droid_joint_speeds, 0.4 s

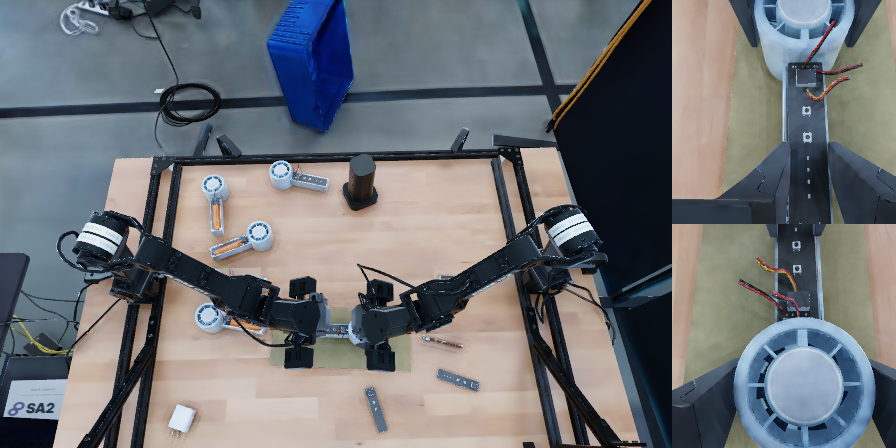R joints 21 107 59 -9 12 18, -105 -41 42, 3 56 -83, 100 -5 0, 59. L joints -17 103 56 -9 -9 -12, -102 47 55, -2 -57 -82, -100 4 0, 19. Camera -307 14 1035, 42 -1 -91, -2 -100 0

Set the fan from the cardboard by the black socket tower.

[0.00, 0.00, 0.00, 0.00, 0.00, 0.00, 0.47, 0.00, -0.01, -0.01, 0.00, 0.00, 0.00, 0.89]
